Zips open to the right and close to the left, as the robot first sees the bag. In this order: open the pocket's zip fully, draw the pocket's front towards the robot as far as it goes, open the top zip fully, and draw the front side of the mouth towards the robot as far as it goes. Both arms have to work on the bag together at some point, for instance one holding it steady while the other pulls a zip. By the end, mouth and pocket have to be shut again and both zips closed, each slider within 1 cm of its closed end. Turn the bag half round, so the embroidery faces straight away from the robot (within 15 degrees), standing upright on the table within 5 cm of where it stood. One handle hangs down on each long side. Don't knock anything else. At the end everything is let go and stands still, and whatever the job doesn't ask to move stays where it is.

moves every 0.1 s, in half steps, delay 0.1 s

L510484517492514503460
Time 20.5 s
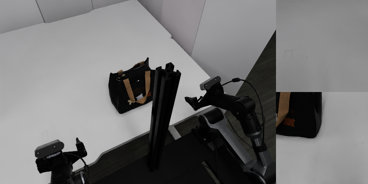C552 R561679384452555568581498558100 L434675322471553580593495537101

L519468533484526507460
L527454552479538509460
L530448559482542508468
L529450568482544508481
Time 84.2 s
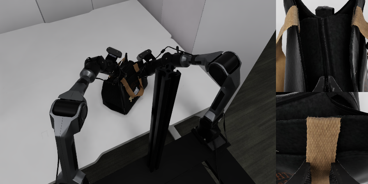C552 R501700431440572533563518576018 L478691427535578551583499444000

L500510494
L500508496
L500508496
L500508496
L500508496
L500508496
L499506497
L499506497
L496484490
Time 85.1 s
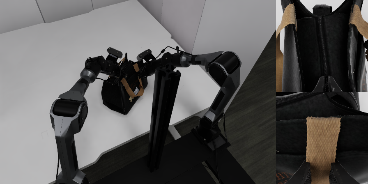C552 R501700431440572533563518576018 L479692426535579551583499444000

L491462484
L484452470503500499500
L475442464510498496500
L465442463521494491500
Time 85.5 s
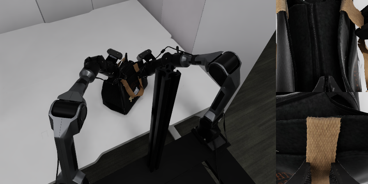C552 R501700431440572533563518576018 L478692420536582545582496443000

L458440466530492488500
L461444489530490490500
L462450498532488489514
L465454497532488489513
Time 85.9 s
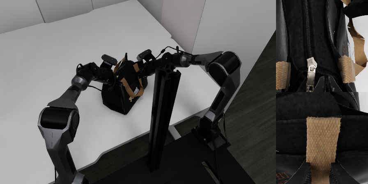C552 R501700431440572533563518576018 L474691411539579547582494443002

L467454497534488490509
L473448509531490493500
L473452515530488495500
L472454517528488494500
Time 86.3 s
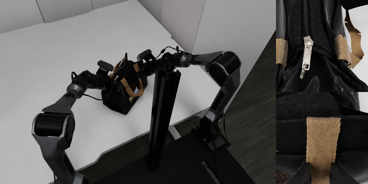C552 R501700431440572533563518576018 L473692406542575551582493443013

L470458516527488496500
L469458518527486496500
L469458518527486496500
L469460518527486498500
